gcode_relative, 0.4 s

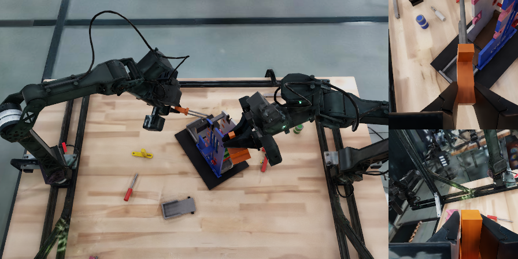R -24 -60 373, -31 92 -25, 89 19 -41, 12. L 153 71 208, 1 -59 -81, -95 24 -19, 13. Camera -310 11 1041, 43 1 -90, 0 -100 -1

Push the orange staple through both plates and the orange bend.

T1 G91 G1 X7.6 Y11.6 Z5.4 A0.6 B3.7 C-0.1 S0.0
T2 G91 G1 X-12.3 Y15.8 Z6.8 A0.3 B-1.0 C-0.9 S0.0
